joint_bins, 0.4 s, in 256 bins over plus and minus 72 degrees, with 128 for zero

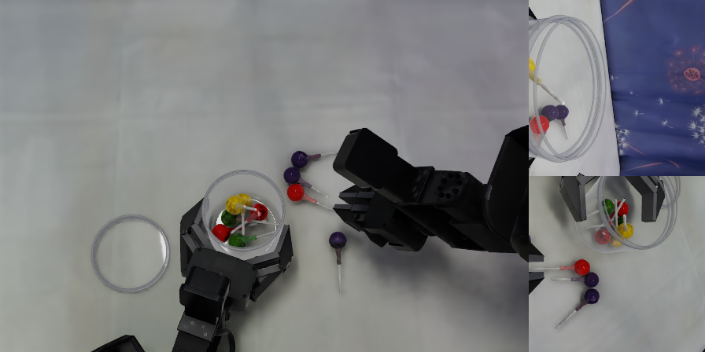R joints -48 -58 79 -120 -58 45 -4, 350 -107 78, 26 46 -85, 88 -48 1, 10. L joints -1 29 -62 -86 18 -22 34, 358 18 51, 91 -37 -18, -37 -93 0, 99. Camera 157 8 862, 29 -1 -96, -5 -100 0

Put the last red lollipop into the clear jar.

130 126 130 131 134 121 133 23 128 128 128 128 128 128 128 190
